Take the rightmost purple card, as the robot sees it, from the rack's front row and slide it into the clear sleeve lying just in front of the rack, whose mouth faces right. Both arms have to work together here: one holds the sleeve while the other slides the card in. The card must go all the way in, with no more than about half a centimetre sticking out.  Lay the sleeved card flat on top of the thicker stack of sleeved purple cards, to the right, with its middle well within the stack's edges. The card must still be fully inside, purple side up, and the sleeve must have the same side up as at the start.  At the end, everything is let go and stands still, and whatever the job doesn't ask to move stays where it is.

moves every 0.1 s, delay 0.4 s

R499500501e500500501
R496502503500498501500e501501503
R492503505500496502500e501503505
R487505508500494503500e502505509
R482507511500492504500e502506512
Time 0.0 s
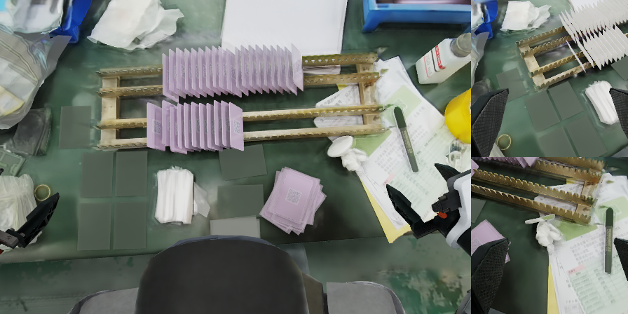C578 R571634271469559574593502537083e572626205 L434612267532558575592498461083e425611203

R477509513499490504500e503506515
R473510515498488505500e503507518
R469509516498486504500e503507522
R465510515498485504500e503507524
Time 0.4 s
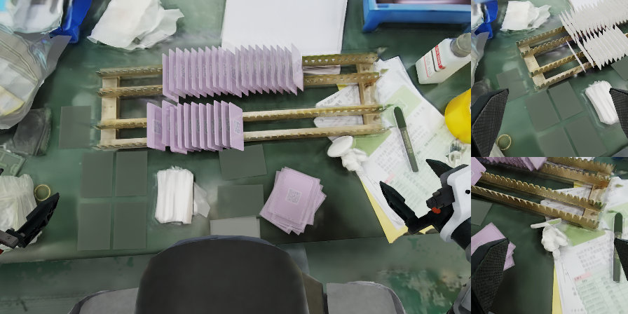C578 R568635274463558573591505542083e572627207 L434612267532558575592498461083e425611203

R460511514497483503500e502507525
R457511513497482503500e502506527
R455511511497480501500e501504529
R453511508497479500500e500503530
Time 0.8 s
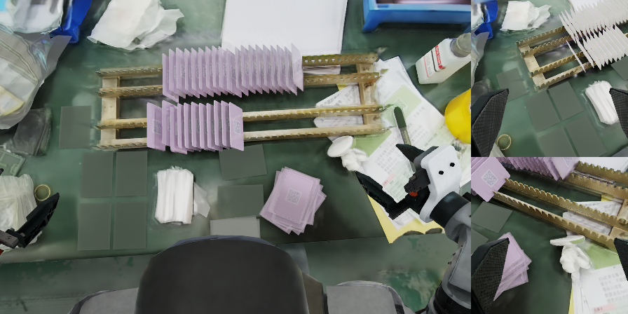C578 R558637279449555566583511555083e573630214 L434612267532558575592498461083e425611203

R452510505497478498500e499501532
R453510502498477496500e498499533
R455512498497477494500e498497532
R457513495498477492500e497495532
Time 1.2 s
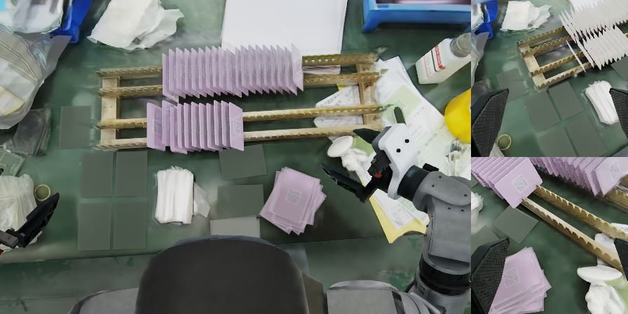C578 R543640284434554552568515571083e573632224 L434612267532558575592498461083e425611203

R460513492498478490500e496493532
R465515490499478489500e495492531
R471516489499479487500e495490529
R476517489500480486500e495488528
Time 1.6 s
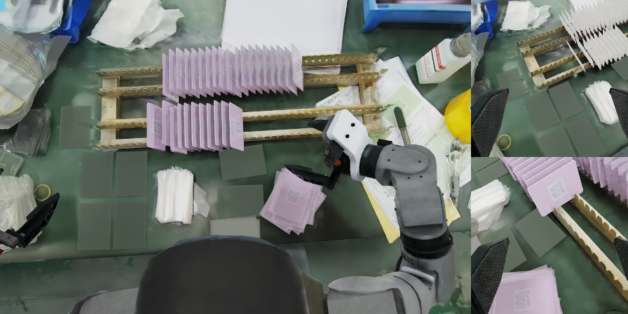C578 R526643285424557531547515587083e572632236 L434612267532558575592498461083e425611203

R481517489502481485500e494486527
R487519489502483484500e494486524
R492518491503484483500e494485522
R496517493503486483500e494484521
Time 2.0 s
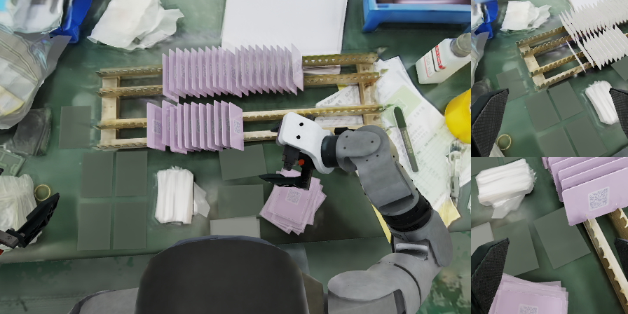C578 R514647282427567511524511596083e570629246 L434612267532558575592498461083e425611203

R501517495503488483500e494484519
R505516496503489484500e495485516
R508514498504490485500e496486513
R509511501505492486500e496486512
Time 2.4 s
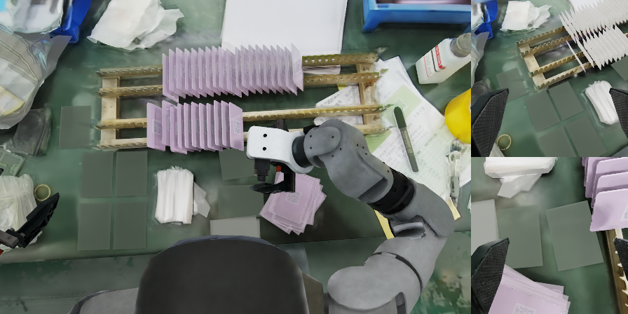C578 R509653279440580498505506600083e568624255 L434612267532558575592498461083e425611203

R509509503505493488500e496487510
R509507504504495490500e497488509
R508505505504496491500e497490507
R505502505504497494500e497492506
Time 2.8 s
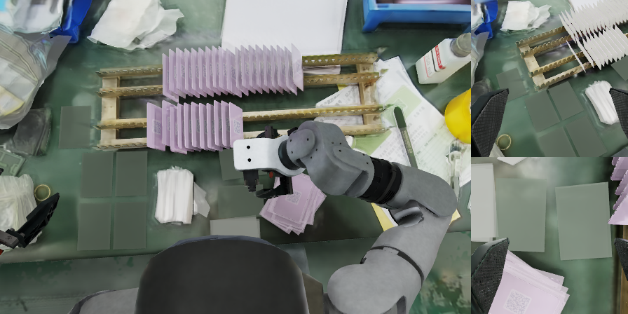C578 R511658277456590494492503600083e566619260 L434612267532558575592498461083e425611203

R503500504503498496500e498495504
R501498505503499499500e499497502
R500496506503499500500
R499495506503499500500
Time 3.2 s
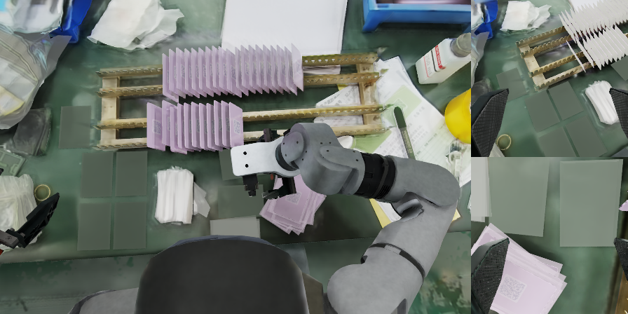C578 R514661277468595494487502599083e565616263 L434612267532558575592498461083e425611203

R498496506503499500500
R498495505503500500500
R498497504
R498497502
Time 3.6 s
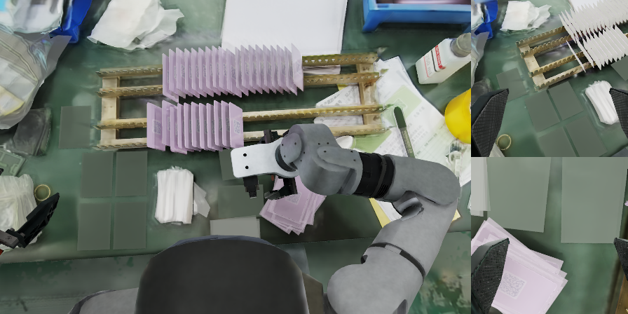C578 R515662277470595494486502599083e565615263 L434612267532558575592498461083e425611203

R498498502
hold
hold
hold
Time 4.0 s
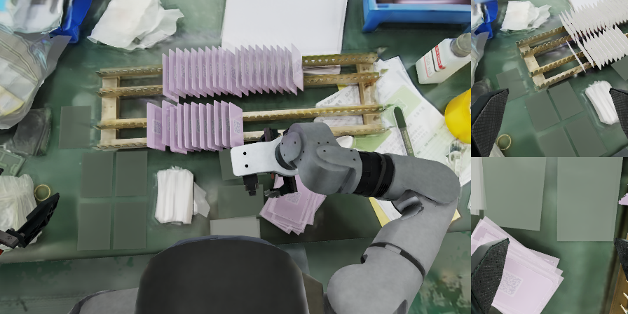C578 R515662278471596495486500599083e565614264 L434612267532558575592498461083e425611203

R498502499500499501483 L502505501500501500500
R496505499500499501483 L505511502499502500500
R495507498500500500490 L506513503
R496509498500500499482 L507514504499503501500
R498510497499501499483 L508514503499504501500e504499491
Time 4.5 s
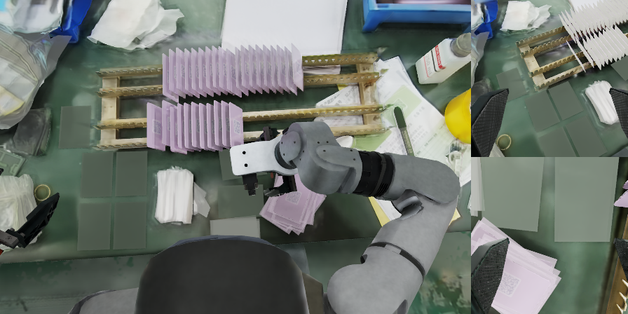C578 R514661278470595496486499599079e564615264 L434612267532558575592498461083e425611203

R499510498499501499491 L507513503499504501500e504497489
R498510497499501499483 L508512503499504501500
R497510498499501499483 L508512505501504501500
R498509497499501499490 L508513504500503501500
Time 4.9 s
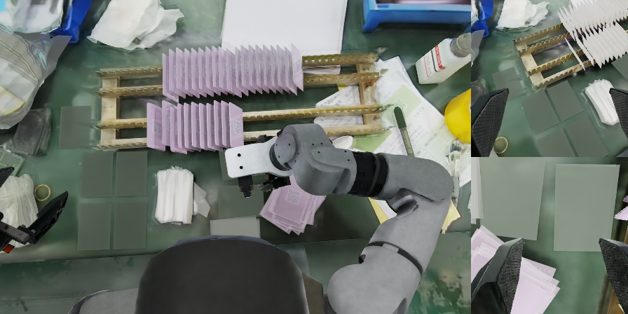C578 R512663278469595497484498599055e563616265 L435617268533559574592498460083e426613203

R498510498499501499482 L507513504500503501500
R498511497499501500483 L506514504499503501500
R497510497499501500491 L505513503e502500496
R497511498 L505513503499502502500e502500496
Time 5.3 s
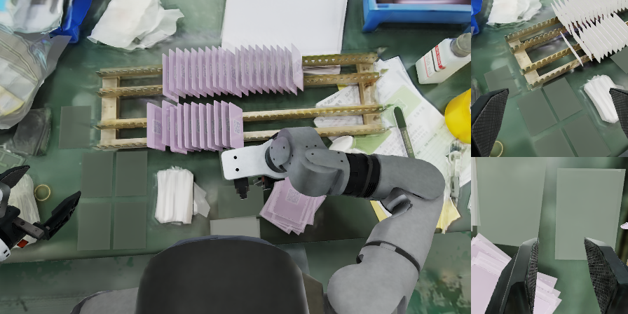C578 R511665277469595496484498599034e562618265 L438621269536560572590498456083e427613200

R496512498 L507513503500503502500
R497513498 L508512503500503501500
R499510498 L507513504500503501500
R501508498 L507514504499503501500
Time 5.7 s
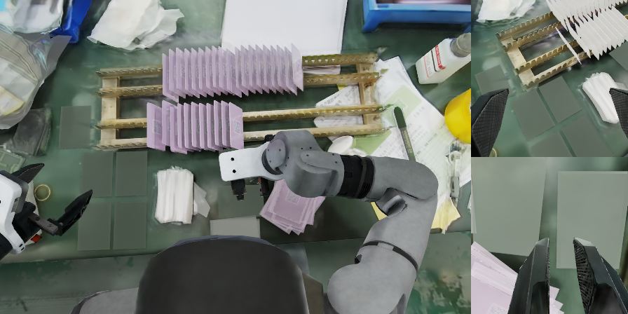C578 R509667277469595497485499599017e561620264 L440626270538561570589499454083e428615200

R501506498 L506513503500503502500
R501505498 L507513503500503502500
R501504497 L508513503500503502500
R501503497 L508511503499503501500e500497499
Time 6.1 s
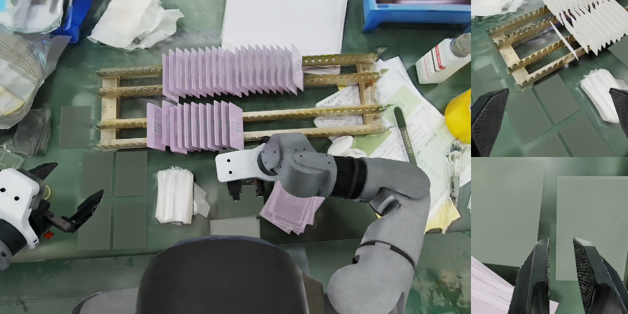C578 R508670277469595497485499599017e559621264 L443631271540562568587498450083e428616200

R501503497499500499483 L508512502499503501495e499496499
R501502497499499499483 L510511502500503501495
R501502497499499499494 L510510502500503501500
R502499500500494500500 L511511502500503501500
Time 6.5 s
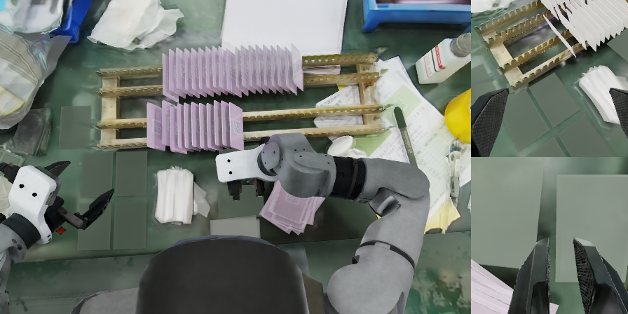C578 R508671277469595497485498599017e559622264 L445635272541563566585499448083e429617200

R503497502500489500500 L511511502500503502500
R503496503500487500500 L511510502500503502500
R503497505500486500500 L511510501500504502500
R502498505500485500500 L512510501500504501500e497496502
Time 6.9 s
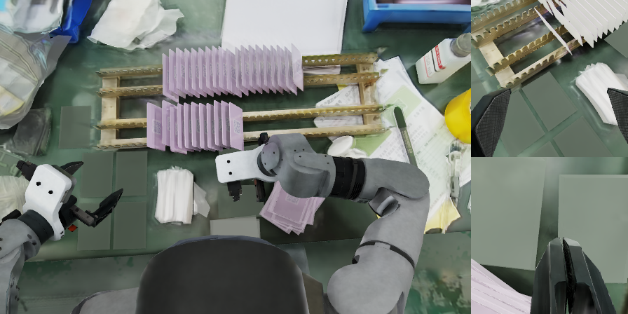C578 R508671277469595496484499599000e559621264 L448639273543564564584498445079e428617200

R503499506500487500500 L512509501500504501500e497494502
R503499506500486500500 L513508500500504501500
R504498507501486500500 L515508500500504500500
R503498507501486500500 L515508499499504501500
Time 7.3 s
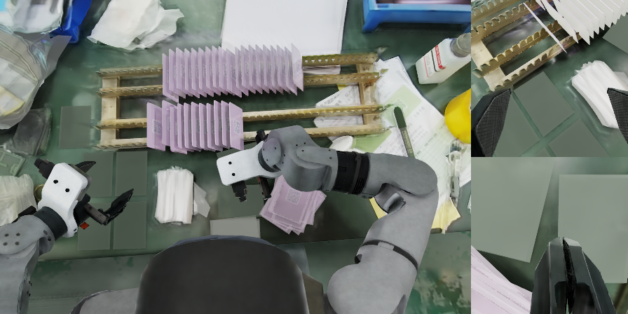C578 R509671277470595492469499595000e560618265 L451643273544565562582499443079e428618201

R503498506501486500500 L515507499500504501500
R503498507501485500500 L515508499499504501500
R502497506501486500500 L514507499499503501500e496495505
R503497507500486500500 L515507498499503502500e495493506
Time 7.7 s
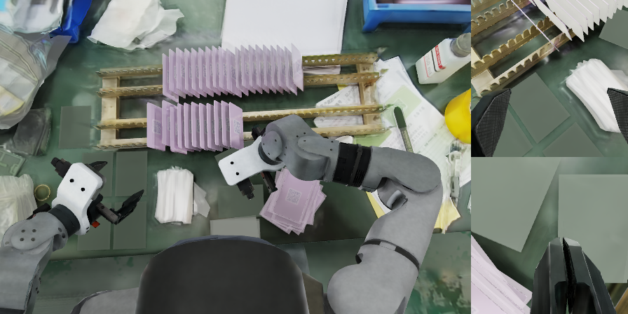C578 R509671279472595486454499589000e560616266 L455646273546566560580499440079e427617202

R502497506500485500500 L518506497500504500500
R502497507500487500500 L517505498500504499500
R502498507501486500500 L517505498500504500500
R502499507501486500500 L517505498500504501500
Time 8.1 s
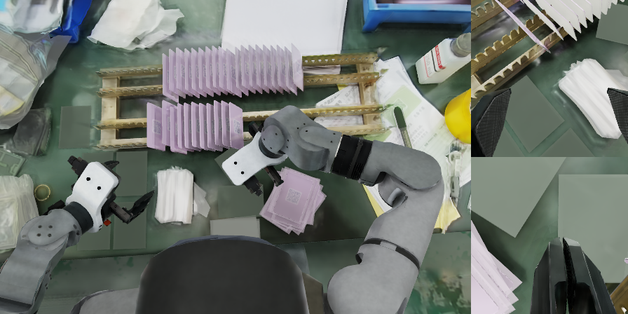C578 R510671280475595482440499580000e560614267 L459649274546568557578501437079e426617204

R502499507501486500500 L517505496499504500500e495495509
R501498505500492500500 L517505495498504500500e495493510
R501498503500497500500 L519504496499504500500
R500498503 L518503497499503499500
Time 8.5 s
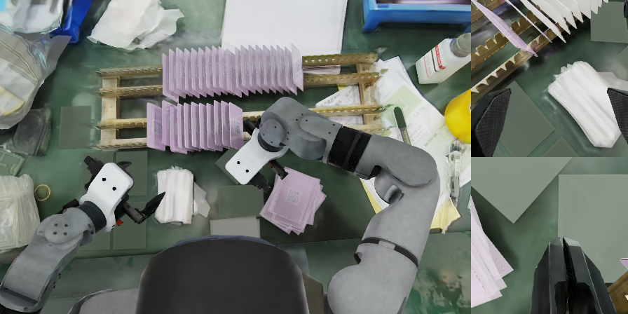C578 R511671282478595478427499569000e558614268 L464651274547568556576501435079e425616207

R500498503 L517505495499504499495
R500498503 L516506494498504500495
R500498503 L515505495499504500500e497497512
R500498502 L512504495499503501500e496494511
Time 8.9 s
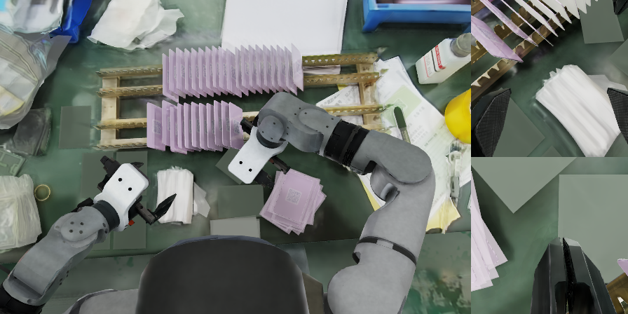C578 R511671283480595476421499561000e557614269 L469653273548569554573501432079e424615210

R500497502501500500515e500493502 L512503495
R500496502501500500515e500492502 L512501497500502499500
R500496500500500501511 L513501496499503499500
R500498499 L512502496499503499500
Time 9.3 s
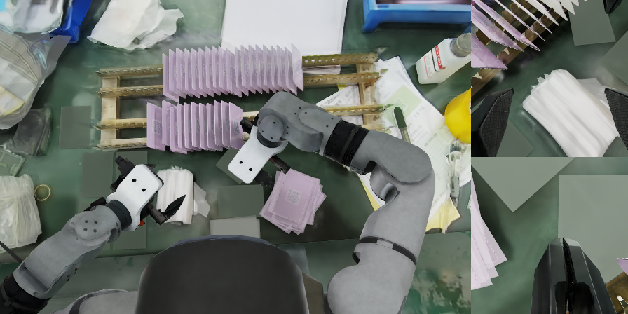C578 R511671283480595476421499561000e557613269 L473655272549570551571501430075e423616214

R500497500 L511502496499503499500
R500497500 L509502496e498497507
R500495501500500501515 L507501496e498495507
R500494501500500501515 L508500497
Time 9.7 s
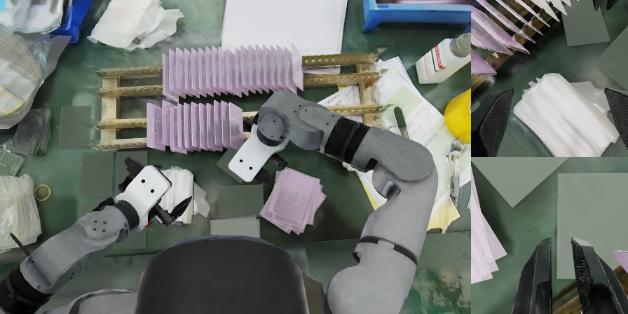C578 R512670284481595477421499561015e557612270 L476656272550571550570501429075e422616217

R500493501500500501509 L508499498
R500493501 L507500498500502500500
R500493501 L507501497
R500492501 L508500497
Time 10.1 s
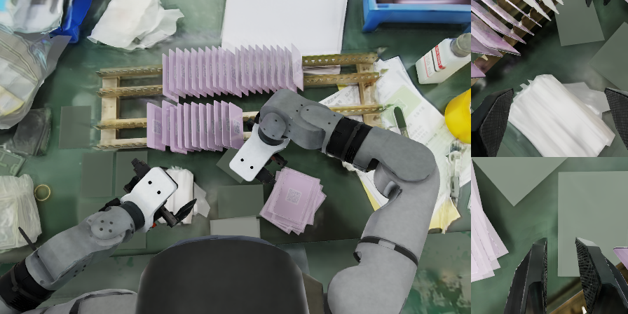C578 R512670284481595477421499562025e557611270 L478657271551571549569501427075e422616219

R500492502 L508500496499502499500e499498506
R500492502 L507500496e499497506
R500493502 L507500497
R501493502e500490502 L507500498500502499500
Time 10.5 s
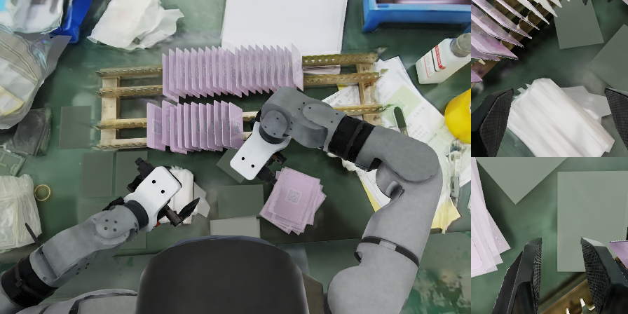C578 R512668284480595477421499562030e558610270 L479657272550571549569502427075e422617221

R500493501e500490502 L507500498
R501497500 L504500498
R500500498 L503499498
L502498499
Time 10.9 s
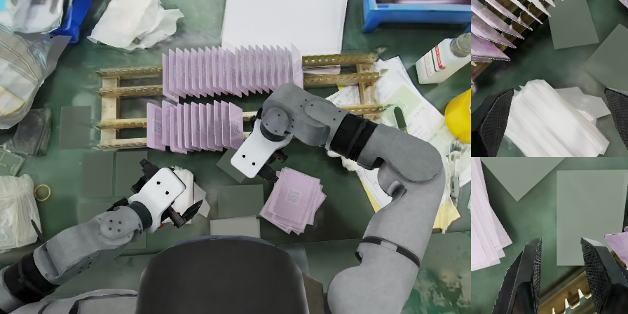C578 R513666285480595477421499562030e558609270 L481658271551571548568501426075e422617222

L502498499
L502498499
L502498499
L502499499
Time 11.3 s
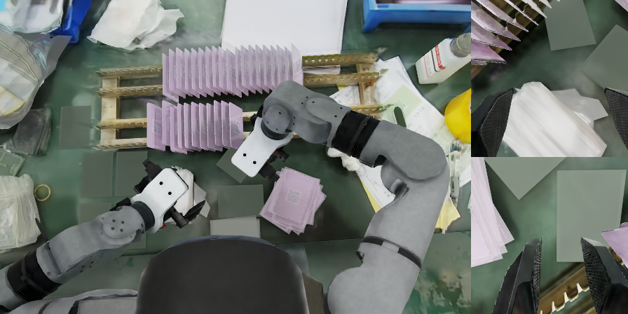C578 R513665285481595477421499561030e558607270 L482658271552572547567500426075e422618223

hold
hold
hold
hold
R501498499496506503500
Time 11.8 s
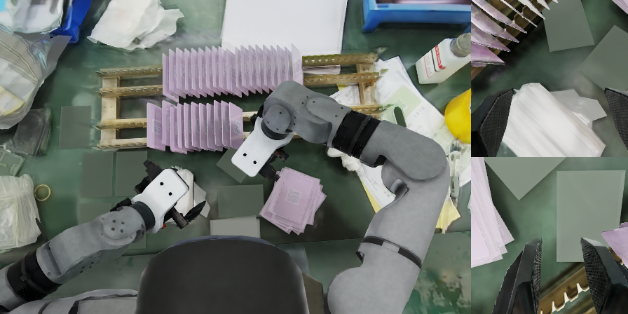C578 R513665285480595477421498561030e558607270 L482658271552571547567501425075e422617223

R502496498493513505500
R502495497490518508500
R502495497490520508500
R500496497492515507506 L505502503499498500500
R499497498494511505506 L510505505499497500500
R499498498496507504500 L513509503498496500500
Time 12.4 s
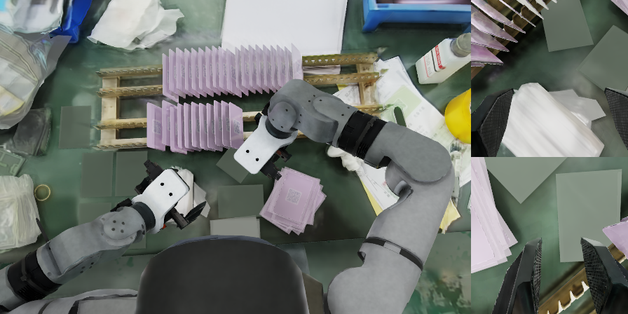C578 R514664285475593474427499568030e560607269 L482658271552571547566500425075e423618223

R500499498496507503500 L510514501497495501500
R501499498496507503500 L511513502497495501500
R500499498496507503500 L511512503498496501500e510516513
R501499498496507503500 L511511502498496501500e511514512
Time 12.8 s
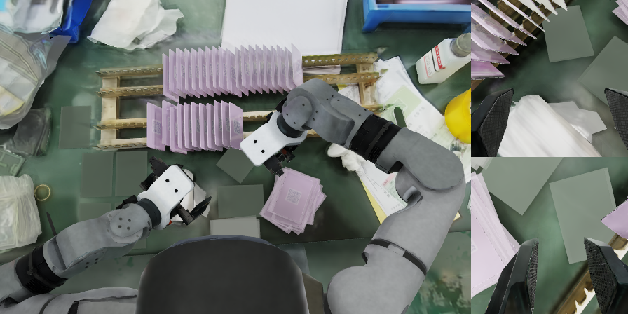C578 R514663284463589472439500579035e563608267 L485658273552570549568501427075e424622226

R500499498496507503500 L511512502498496501500
R501499498496507503500 L513511503498495500500
R500498498496507503500 L512511504498495501500
R501498498496507503500 L512511504498496501500
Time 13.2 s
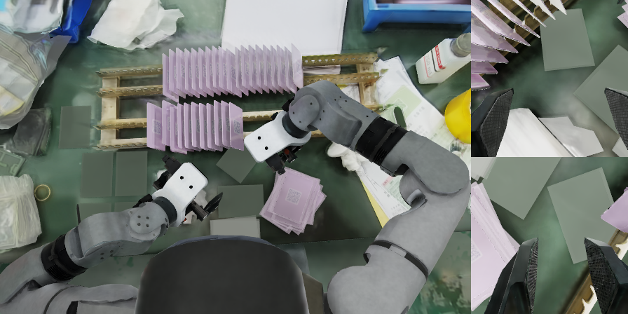C578 R515662284458586471446502584035e565608266 L489661274549570552572501430075e429629230

R500499498496507503500 L511510504498496501500
R501499498496508504500 L510511505499497501500
R501499497495508504500 L509512506
R501498497495509504500 L508512508500498501500
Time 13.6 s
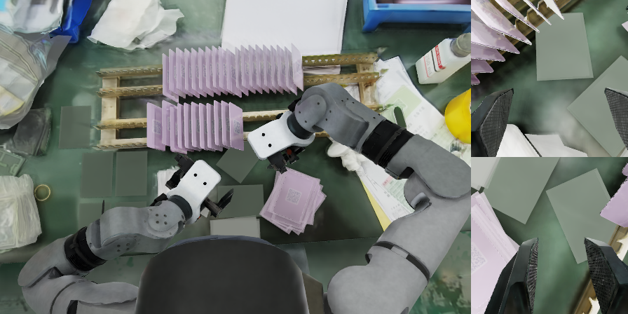C578 R515662283453584471452503588035e566608265 L494664276546570554576500435075e434635233

R500498498494509504500 L509512509
R500498498496507503500 L508508507
R501498498494510505506 L506509508
R503497498493514506506 L507510509
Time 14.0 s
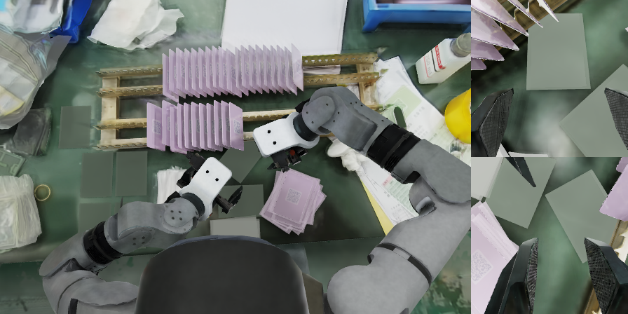C578 R516661283448580472460506592035e568608263 L498667278544571554578500437075e438639235

R501497497493512506500 L506508508
R500496498493513506500 L503505504
R500496497491516507500 L501503500
R502496497489519508500 L500502499500500501478
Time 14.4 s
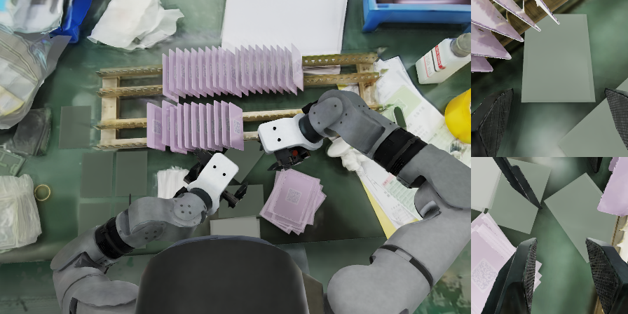C578 R516660282441576474470509595039e570609261 L500671280543572554578500438075e441641237

R500495497489519509500 L500502499500500501478
R499495498490519509506 L498497499496500504487
R499495498490519509506 L498491497493500506491
R499496498489519509506 L496488494490500507491
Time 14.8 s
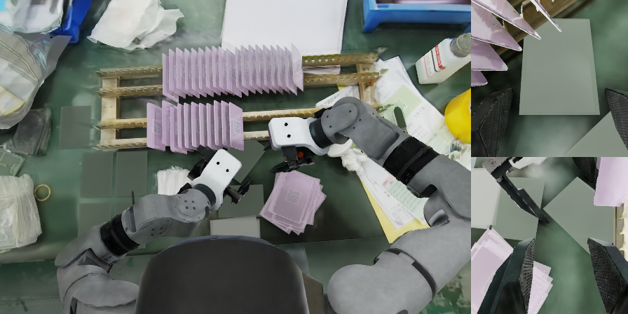C578 R517659282431570479486517598041e573609257 L502672282544571555579499438070e442641238

R498496498489519509500 L496488491489500507491
R498497498491516508500 L495491487491501505490
R498497498493513507500 L495494484493501503490
R498497499494511506500 L494495484496500501490
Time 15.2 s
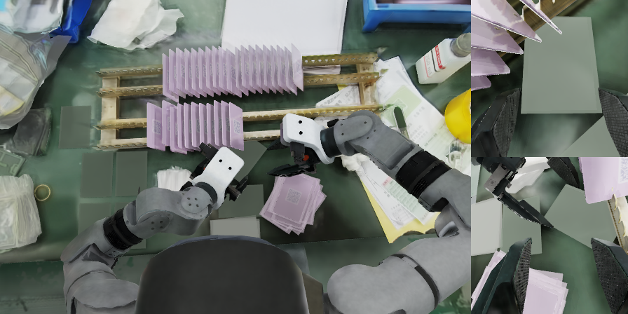C578 R517658281421560488507528596047e576609253 L501670282539576552579502439062e444641240

R499498499495510505500 L497495486497500500490
R499499498495509504500 L497494485499504498490e487493499
R499499498495509504500 L497494484500507498490e484491497
R499499498494509505500 L497493483501509497490
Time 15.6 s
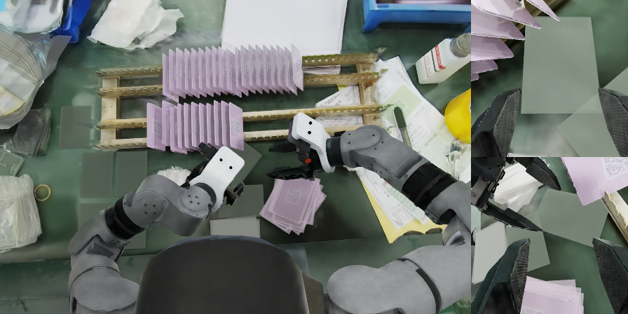C578 R517657281415552498522538590049e578609249 L499668278533583545579502438062e446641244

R499499498494509505500 L500492483501509496490
R500500498496507503500 L499494490502506497490
R499499498494510504506 L496492494503510497490
R498499498492514506506 L492491496503516496490
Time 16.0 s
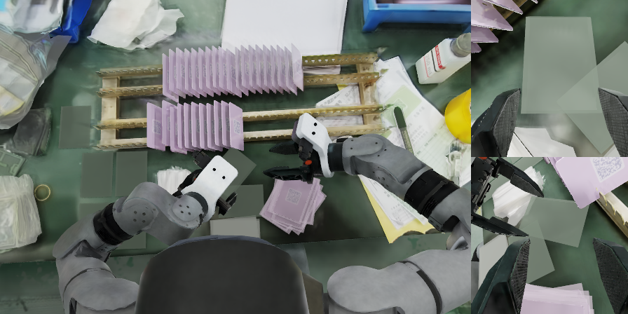C578 R516657281413548505530544585049e579609247 L496667273535583543576501435062e442639242

R498499497493511506500 L491492498503513497490e480483495
R498499498493512507500 L491492502503514496490e479480495
R498499499492515507500 L492491503502518495490
R497500498490518508500 L489489506503520495490
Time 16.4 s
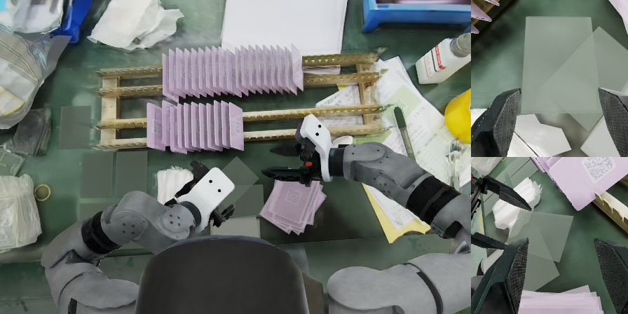C578 R516656281412545512537550578053e580609245 L495665268543582538568499426062e438637239

R496499499490517508500 L489489508504520495490
R497499498493512506500 L494491506504515495490
R497499498493511506506 L495492506504514495490
R497500497493511506506 L495493504502514496490
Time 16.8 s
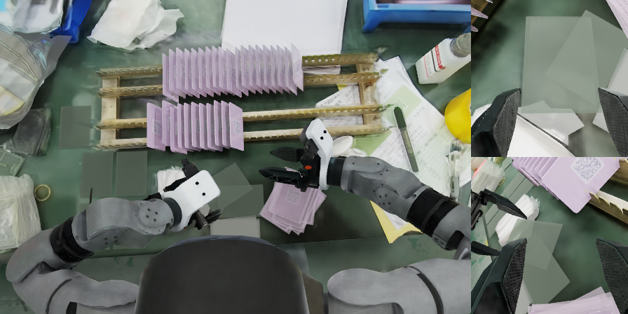C578 R515656281411540524545560567054e580610243 L491664267552580529551497414062e430629237

R497501497493512506500 L492494505503514497490
R496501497495508504500 L496495504502509497490
R496500496495507504500e500509491 L495495504503508497490
R496501496494507504500e500509490 L495496503502509498490
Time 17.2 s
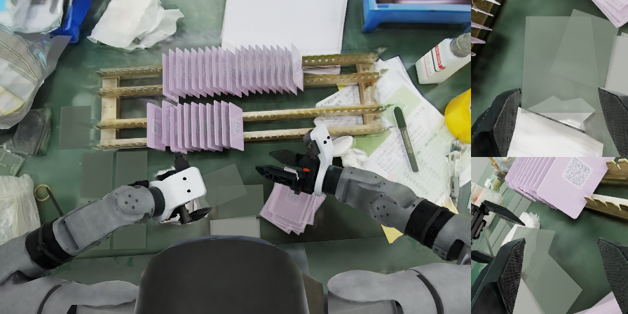C578 R515656281414536535550568554058e581611240 L488662268561577519534497406062e425621234

R496500496495508505500 L492496504502510498490
R496499497496507504500 L494495504502509498490
R497500496496506504500 L494496504502507498490
R497500496496505504500 L495496504502507499490
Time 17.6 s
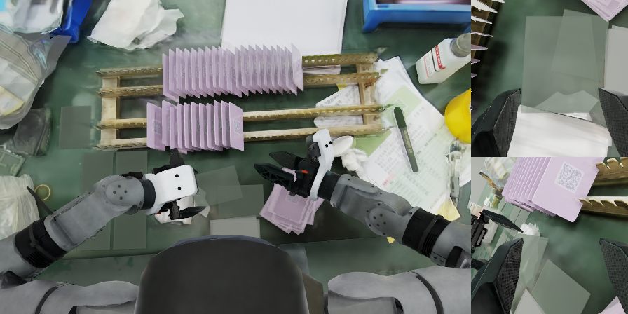C578 R514656281417534543553573543060e581612238 L486660269566575512522497402062e423617233

R497501495495505504500 L494496504502507499490
R496501495495506504500 L494496504502507499490
R496501495495506504500 L493496504502507498490
R496501495495506504500 L494495505502508498490
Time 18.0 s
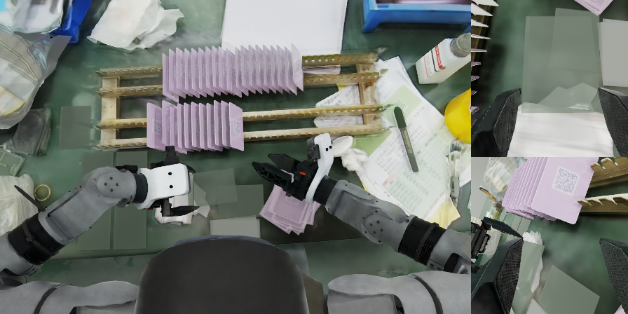C578 R513655282419533549553577536060e581614236 L485659269568573506511497401062e423615233

R497501495495506504500 L494495505502508499490
R497501494496504503500e499508489 L495496504502505499490
R496501494494508505506e497513485 L497497503
R494500495492513507506 L499498503
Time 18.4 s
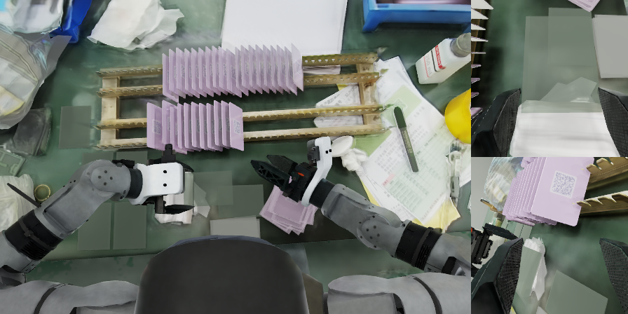C578 R513655282422532554553580529060e581616235 L483659269570571500502497400062e423615233

R493498496491516508506 L498498504
R494498496491518509500 L499498504
R496499495494511506500 L499498503
R497500494497504503500 L499498503
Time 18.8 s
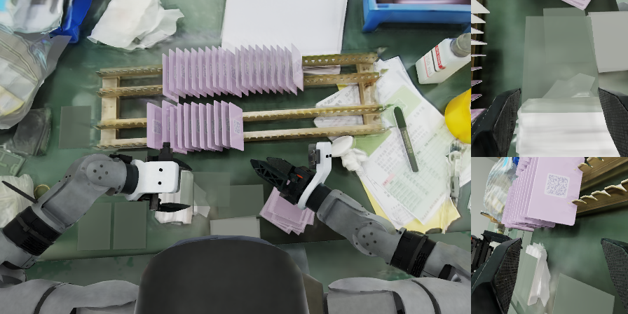C578 R512656282426532559551584518064e580619232 L482658269571571496496498400062e423615234

R498501494 L499498503
R497501493 L499498502
R497501493
R497501493
